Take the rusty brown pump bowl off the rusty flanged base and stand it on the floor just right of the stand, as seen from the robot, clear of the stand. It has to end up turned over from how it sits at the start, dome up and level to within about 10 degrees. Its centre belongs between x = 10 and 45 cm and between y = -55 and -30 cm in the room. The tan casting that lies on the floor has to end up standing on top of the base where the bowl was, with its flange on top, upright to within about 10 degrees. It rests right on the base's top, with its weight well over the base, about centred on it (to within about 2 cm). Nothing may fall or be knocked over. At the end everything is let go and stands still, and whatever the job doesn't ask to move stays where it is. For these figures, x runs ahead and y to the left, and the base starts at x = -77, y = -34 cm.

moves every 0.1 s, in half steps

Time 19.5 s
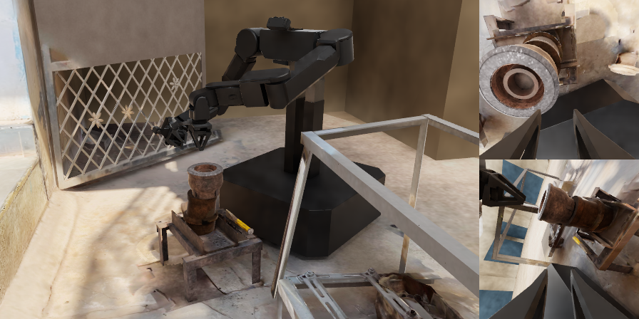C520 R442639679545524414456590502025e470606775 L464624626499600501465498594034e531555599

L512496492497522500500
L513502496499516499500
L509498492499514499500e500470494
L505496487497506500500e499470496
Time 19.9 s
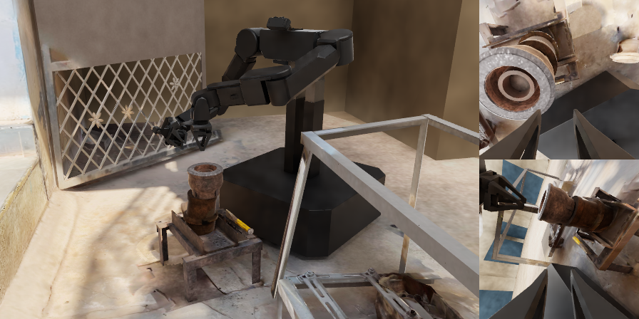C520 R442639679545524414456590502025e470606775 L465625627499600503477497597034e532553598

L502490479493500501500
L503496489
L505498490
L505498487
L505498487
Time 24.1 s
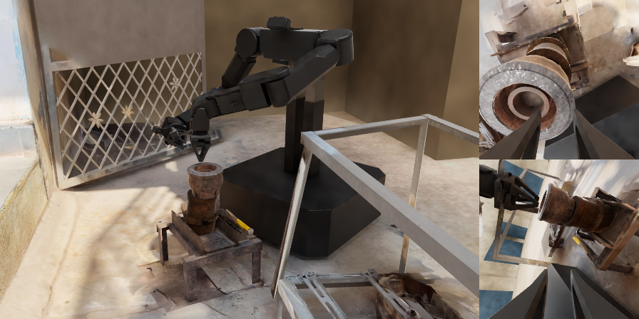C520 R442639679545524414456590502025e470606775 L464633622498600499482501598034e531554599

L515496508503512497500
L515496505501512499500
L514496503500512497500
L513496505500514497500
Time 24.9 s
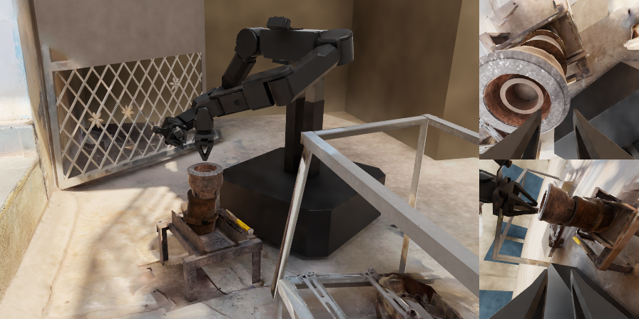C520 R442639679545524414456590502025e470606775 L468633624500600500494500600034e533552597

Le496488501
Le496488501
L500494500
L498496504
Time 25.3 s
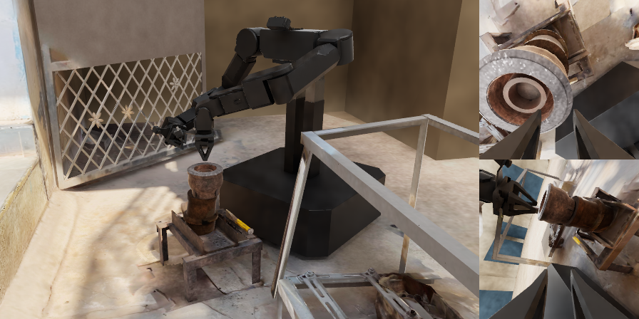C520 R442639679545524414456590502025e470606775 L468633623500600500495500600034e533551597

L498498504
L498498504
L500498503
L500498503
L500498503
L500498503
L497508508
L495518513
L498530513
L497536511
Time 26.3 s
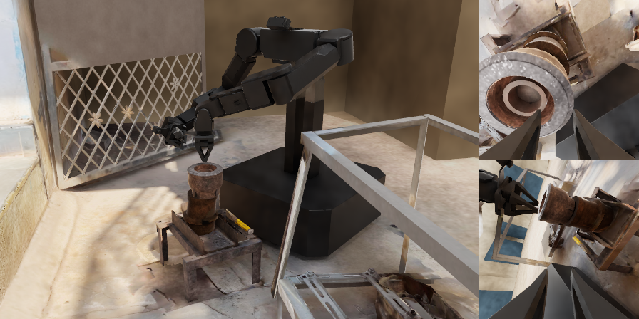C520 R442639679545524414456590502025e470606775 L468635623500600500495500600034e532552597

L499530511
L498526510
L495524507
L497528508
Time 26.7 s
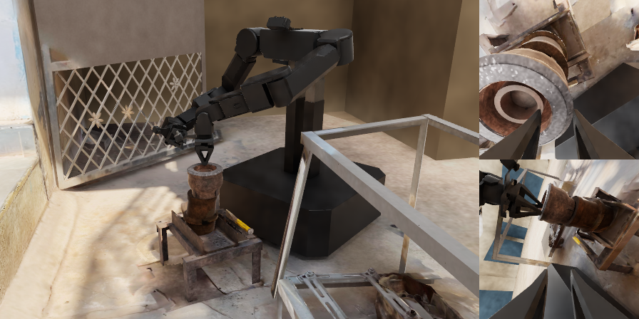C520 R442639679545524414456590502025e470606775 L468637624500600500495500600034e532554598

L498530507
L500536506
L503542506
L504548504
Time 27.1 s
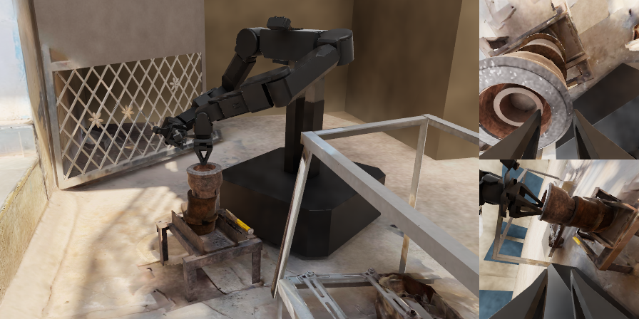C520 R442639679545524414456590502025e470606775 L467638624499600500497499600034e531554599

L508552503
L511550501500496494500
L517550498499496493500
L520548495499496493500
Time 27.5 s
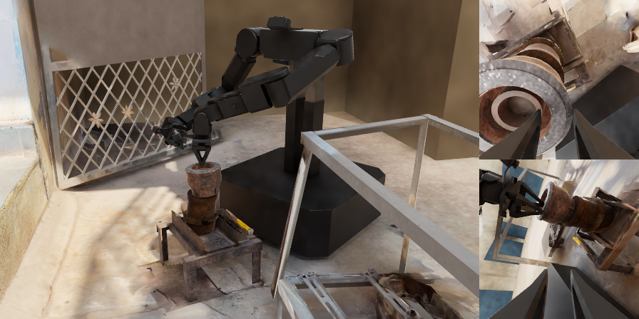C520 R442639679545524414456590501025e470606775 L465638625498600501498499600034e531554599

L520548495499496493500
L520548498499496493500
L520548498499496493500
L521548497499496493500
L521548497499496493500
L520548498499496493500
L520548498499496493500
L520548498499496493500
L521548497499496493500
L521548497499496493500
L500500500500500500500
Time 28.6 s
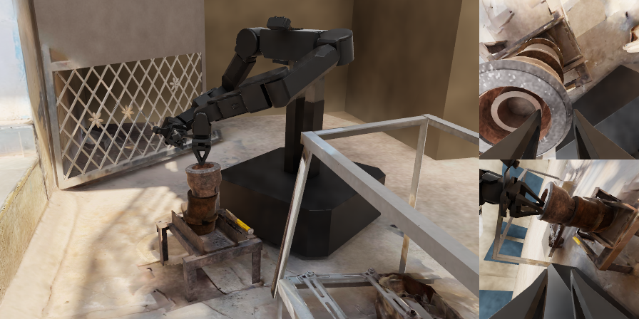C520 R442639679545524414456590502025e470606775 L465638625498600501498499600034e531554599

hold
hold
hold
hold
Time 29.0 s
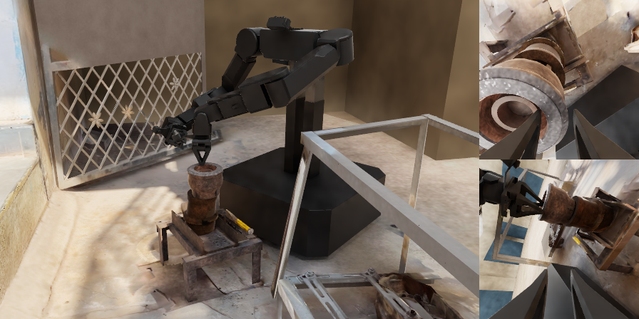C520 R442639679545524414456590502025e470606775 L465638625498600501497499600034e531554599

hold
L510500502500498497500
L520500501497494494500
L515504502499496496500
L510510502
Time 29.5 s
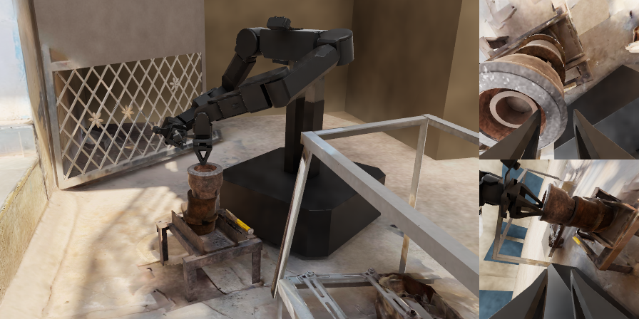C520 R442639679545524414456590502025e470606775 L466638625499600499495500600034e531555599

L509516498
L509520498
L509522498
L506524497
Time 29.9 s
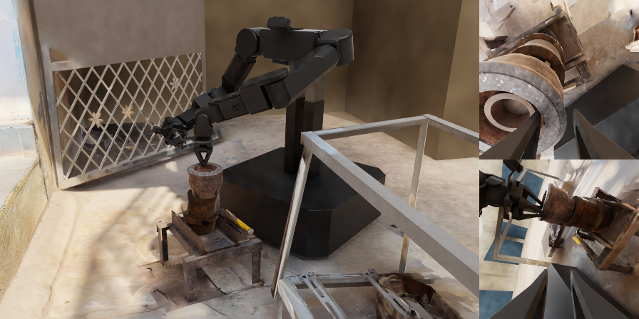C520 R442639679545524414456590502025e470606775 L467640625499600500496500600034e531556600

L506520497
L506518497
L502516496
L503514497
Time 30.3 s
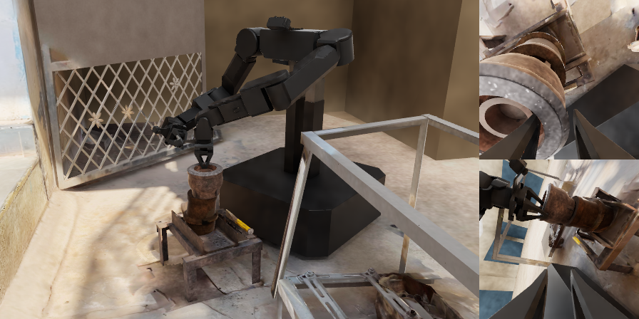C520 R442639679545524414456590502025e470606775 L467643625500600500495500600035e531557600

L504516496
L502514496
L503512497
L501508499
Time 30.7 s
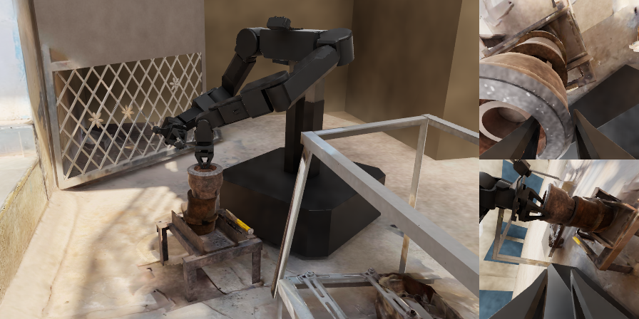C520 R442639679545524414456590502025e470606775 L468644624500600500495500600035e531558600

L500506500
L500506500
L501506501
L501506501
L501506501
L501506501
L501506501
L501504501
hold
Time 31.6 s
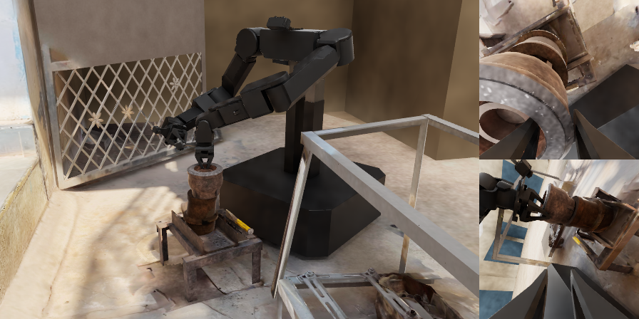C520 R442639679545524414456590502025e470606775 L468645624500600500495500600034e531558600

hold
hold
L499500501500500500465
L499500501500500500465
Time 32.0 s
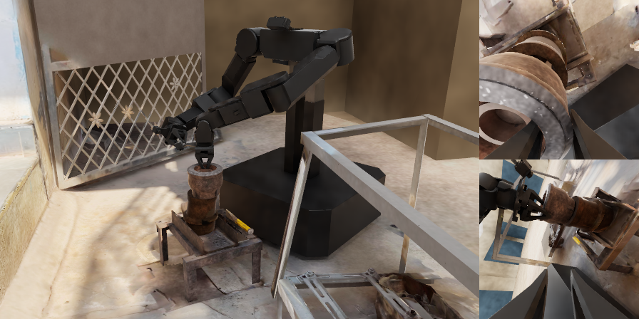C520 R442639679545524414456590502025e470606775 L468645625500600500495500600027e531558600

R504498499497498497500 L493476490513502502473
R509498498497498494500 L487450480525502504473
R510500496498498491500 L487444468534498504474
R514498495496496490500e487492498 L485442462535496506490
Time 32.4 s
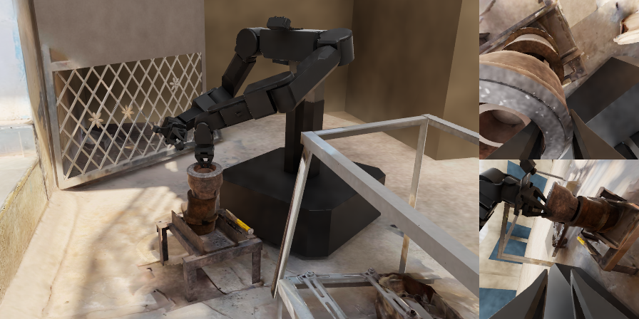C520 R443637679546519413459591498025e470606775 L469642622502598517498483598026e535558597

R520502492495494488500e487492495 L483444461535496509490
R524504491498490489500 L483444461535496509490
R515496492496492487500 L481444458535494509490
R520492490492492485500 L478442458535494509490
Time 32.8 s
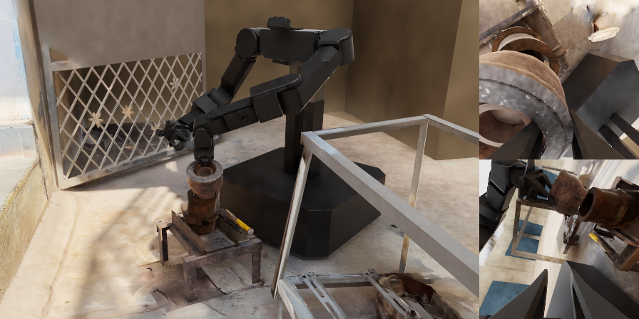C520 R448637678552512416467594493025e469606774 L469638618502592538499462592026e539559594

R526496487494492484500 L475438455535494512490
R532496482494492481500 L470434452535494512490
R532496482492492483500 L472414452532494511490
R528494483491492484500 L471392456528492513490
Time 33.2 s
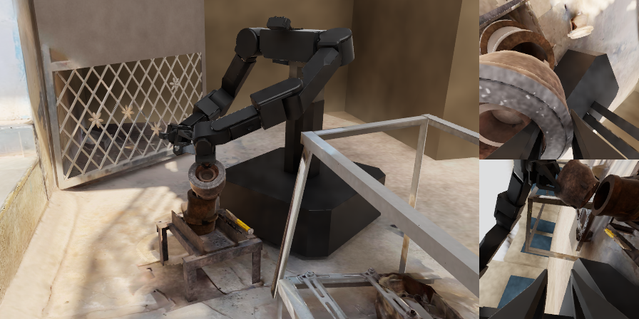C520 R453635677558501419480597486025e470608772 L471633610503579561495439579026e541563594

R519496485495494488500e496504484 L464388473520496519490
R518498487496494490500e496504487 L477384486517496522490
R519496488495492488500 L498374491522494518490
R516496488495496488500 L510368496520500519490
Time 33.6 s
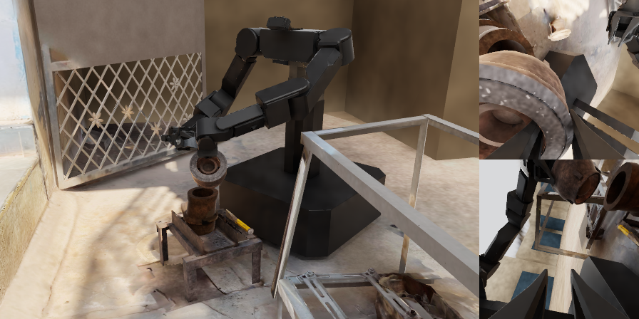C520 R456634676561493421488598482025e470609770 L473623611498569572494428569026e547563590

R525496483494494484500 L515384511517490525490
R532496484492490480500 L518394535520482528490
R522500485495494488500 L514408536515496525490
R519498485496496490500 L521424546513496520490
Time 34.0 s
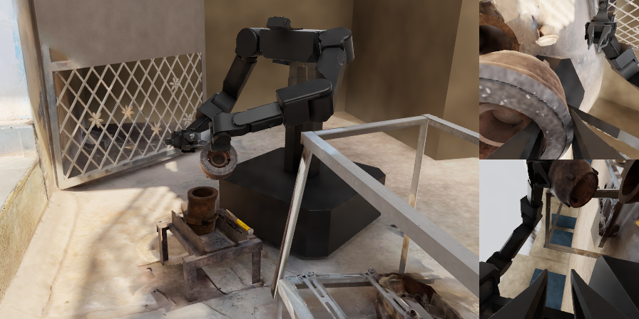C520 R461633674564484424499598478025e473612767 L480618613484562577489422561026e563563583

R523492487494492484500 L519424548516482523490e589526481
R533492483491490481500e537532472 L538412557520482528490e614542485
R532490479488492481500 L542414554520480531490
R526456484489496483500 L540410553519482529490
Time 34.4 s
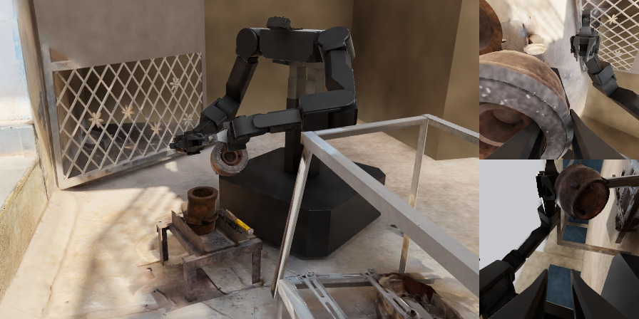C520 R466632671566474429512596476025e477616764 L488618621469554578480416551026e578571582

R517466495492498491500 L517412536510494529490e565538506
R514496503494498497500 L499426517503502521490e528544510
R508516503 L478426512505502523490
R507522505e508528503 L471416510500506524490
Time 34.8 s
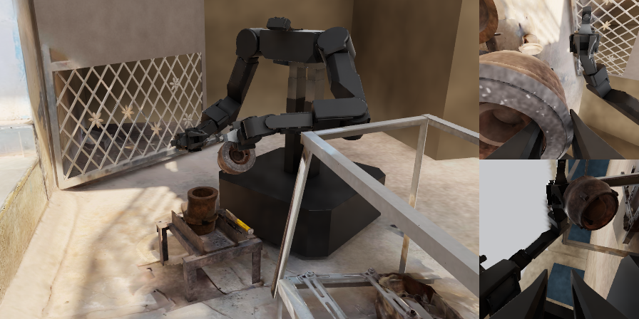C520 R468627669567470432515595473025e479618763 L494616624463550578479414546026e590579584

R505538506e507526502 L471416510500508527490e492520500
R517504501498498491500e524536503 L496426525504494529490e529548511
R517500501496498490500 L496440528504492529490e530558516
R517508501494500497500 L509452527503506519490
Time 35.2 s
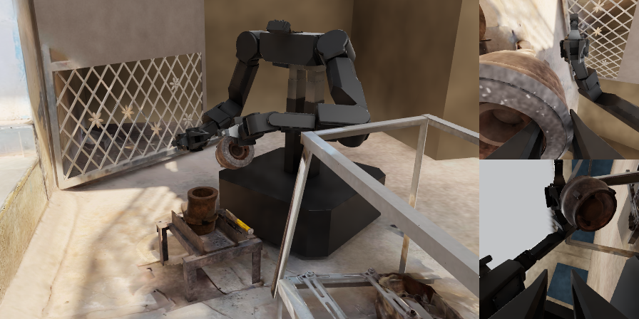C520 R469626669566467433518594471025e481621763 L494615627458547578480412542026e593586586

R508520503e510530505 L494444508501506518490
R505522506e508532506 L479422495498502524490e492522494
R507538507e506530503 L479420498496504525490e493526498
R515508502498496491500e521540502 L502432523503492530490e526552514
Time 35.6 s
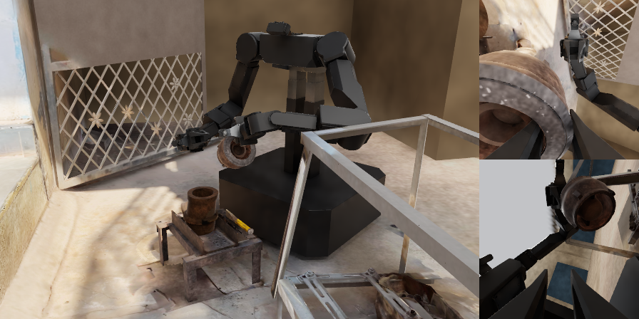C520 R469626669566466433520594472025e482623763 L494612626454546576479411541026e594590587

R515506502499496490500e521540502 L506448533505494526490e522556515
R514508503493500498500e518540502 L513454532503508521490e509548510
R507528505e510536502 L497450508496506520490e494534500
R506534503e508534503 L483438494495500524490e489532500
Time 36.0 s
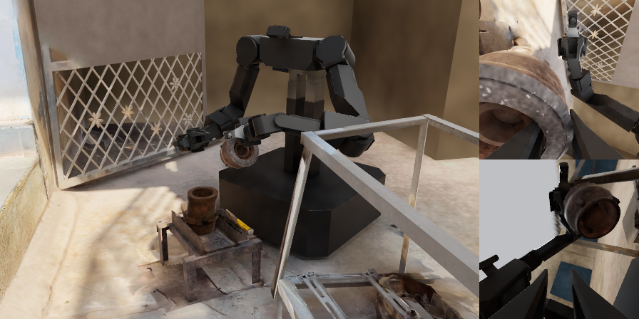C520 R470626669566464434521593471025e483627763 L497613629453544576478410538026e598597590

R507544505e506528503 L486436502496504525490e487528501
R518500499498496491500e524536500 L508438533505496526490e518550519
R518500499498496491500 L511444533505494526490e516552521
R515506502493500498500 L510446526502504523490
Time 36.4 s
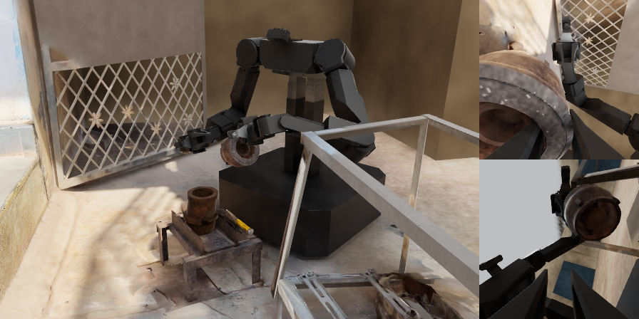C520 R471625668566462436524592469025e485631763 L499614631448540576478408534026e600604594

R507522505e511530503 L494440511496506520490
R505538506e507526505 L486426502495504524490e476522495
R513508502497498494500e521538499 L502422520499496531490e501548516
R513514502497498494500e521540499 L505438526499496531490e502556520
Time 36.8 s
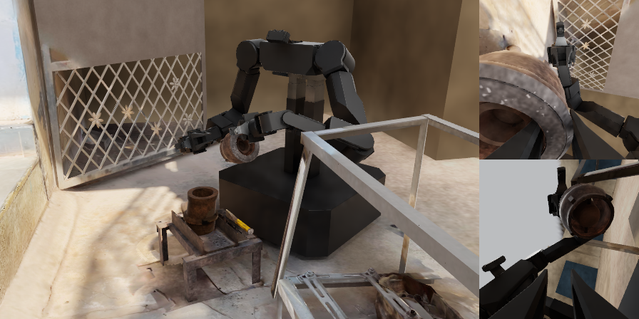C520 R472625668566460436527592470025e486633763 L499610631444538573479408532026e601608595

R511522503e517538501 L509460527501506521490e495550513
R507544505e507528505 L499460517496506520490e486532502
R511516503499500493500e518532499 L504446516499494525490e498544515
R511516503499498493500 L506444516497496527490e498544515
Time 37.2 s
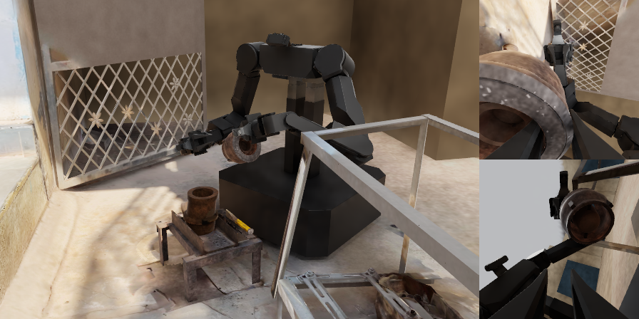C520 R472626668566459437528591470025e487636762 L500610633442537573478407529026e602614598

R510528505 L508452517496504522490
R510506502497498494500e516526499 L510444523501500521490
R508510503 L505436517496500531490e493536510
R510534502 L505452514496504525490e490534512
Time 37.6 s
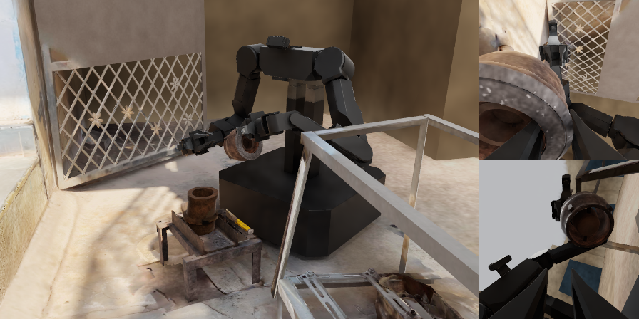C520 R474626667566457438530590468025e489640761 L502609635439534572479406526026e603620601

R508518503499500496500 L509460522498500521490e492540518
R508530503 L508458517496498522490e495534518
R510506502 L515454519501498521490
R508520503 L509442519496502525490e491524511
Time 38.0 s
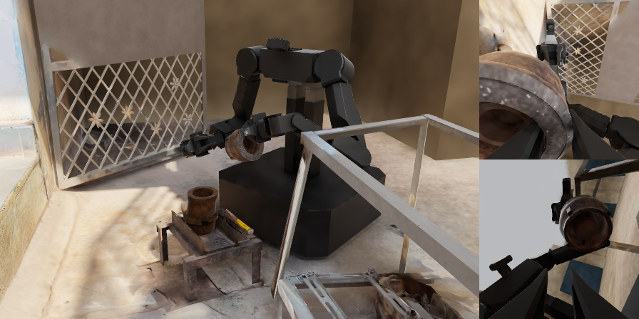C520 R474627667566456439530590468025e489642761 L503610637436532570479405524026e603625605

R510502505499498496500 L512446519498500521490
R508516503502498493500 L506444516496500522490
R508500503496500496500e519526497 L509438516496500522490e481528506
R508516503499498493500e514524501 L507440513495502521490e476526503
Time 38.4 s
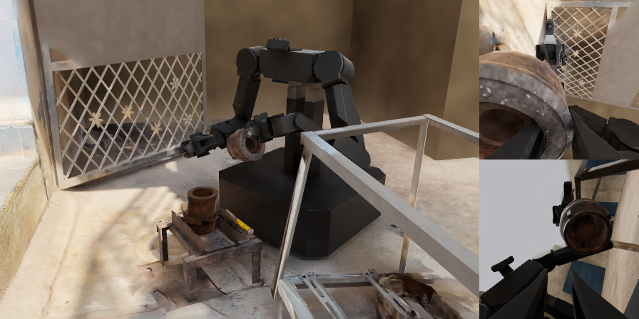C520 R475627667565455439533589469025e490643761 L505610638435531569477405520026e604628608

R508504503e514530498 L506442516495502527490e477532505
R507528505 L504454513493502525490e484526504
R507524505 L509464513496500520490
R508502503500498494500 L514458515496498520490
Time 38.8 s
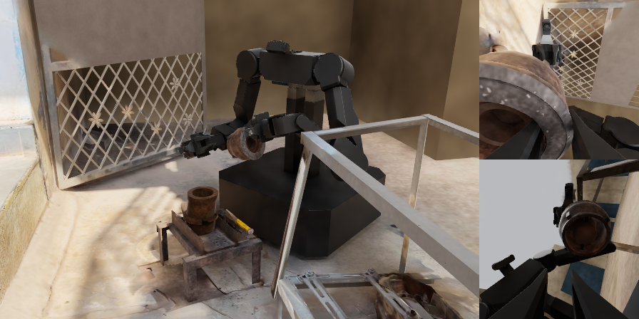C520 R475628667565454439532589467025e491645760 L505610639433528568479404520026e603632610

R508512503500496494500 L511446515495500521490
R510498502497498494500e517526495 L512442516496500522490e474526505
R507518502 L506444516490504528490e477526505
R506526503 L507462513494500520490
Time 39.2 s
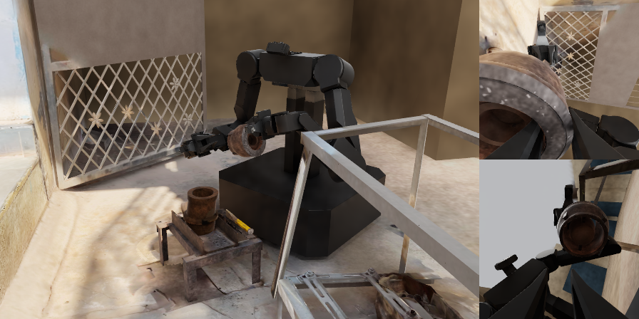C520 R476627667565453440534588467025e492647759 L506608640431527567480404518026e602635612

R506522503 L507464510495502515490
R506518503 L505452512492504524490e492504497
R506514503 L504456507494502520490
R506512503 L505458509494504517490
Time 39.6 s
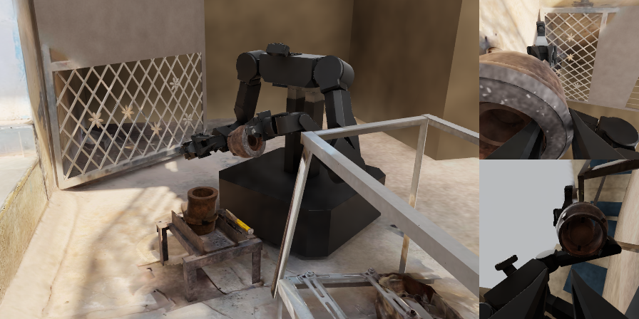C520 R476628667565453440534588467025e492648759 L506608640430526567481403518026e602636612

R506512503 L507456510494504517490
R506512503 L507458507494504517490
R504508502 L508458509494504517490
R504504502 L507458507494504517490
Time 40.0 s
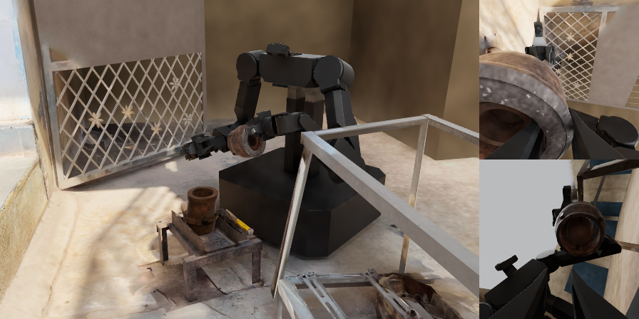C520 R476629667564453440535588468025e493648760 L506608640430526567482403518026e602636612

R503502500 L507458507495504515490
L507458507495504515490
L505458506495502515490
L505458506492502515490
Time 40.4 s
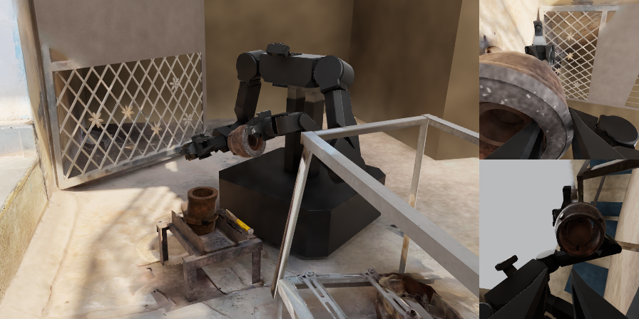C520 R476629667564452440535588468025e493648760 L507608640431526567482403518026e602636612

L507458507494502517490
L507458507494504517490
R500500500 L500500500500500500490
L500500500
L501492501
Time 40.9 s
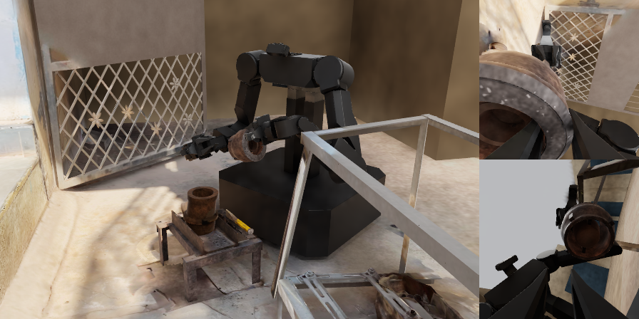C520 R476629667564452440535588468025e493648760 L506613640431528567476404515026e603637613

L504466502494502514490
L503458500492502515490
L503460500492502515490
L503460500492502515490
R509490492 L503460500494502514490
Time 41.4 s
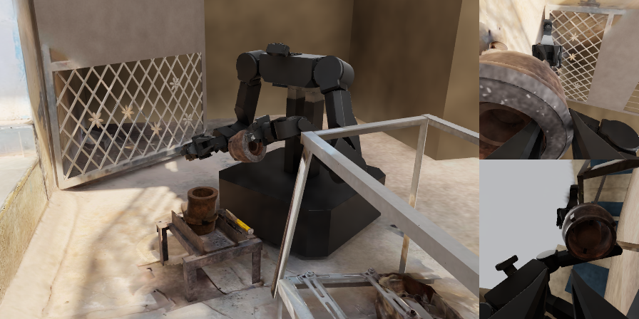C520 R476629667564452440535588468025e493648760 L506613640431528567476404514026e603637614

R519482482 L504460499494502514490
R535470470 L503460500492502515490
R542460466498498504500 L503460500492502515490
R545458467497496506500 L503460500494502514490
